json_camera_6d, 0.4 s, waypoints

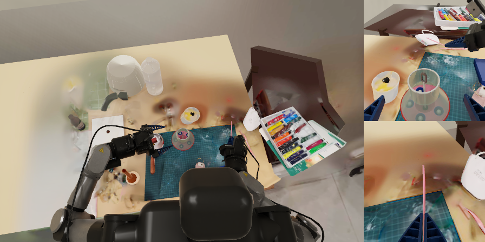R 236 84 1194, 4 -62 78, 100 10 2, 2. L -68 69 1078, 88 -22 41, 38 86 -35, 88. Camera 1217, -1 -39 -92
{"right": {"position": [0.236, 0.084, 1.194], "rotation": [0.087, -0.776, -0.625, 0.995, 0.095, 0.020], "gripper": 0.002}, "left": {"position": [-0.068, 0.069, 1.078], "rotation": [0.277, -0.464, -0.842, 0.377, 0.858, -0.349], "gripper": 0.088}}

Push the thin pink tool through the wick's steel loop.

{"right": {"position": [0.217, 0.073, 1.153], "rotation": [-0.022, -0.591, -0.807, 0.947, -0.272, 0.173], "gripper": 0.000}, "left": {"position": [-0.068, 0.069, 1.078], "rotation": [0.277, -0.463, -0.842, 0.377, 0.858, -0.349], "gripper": 0.088}}
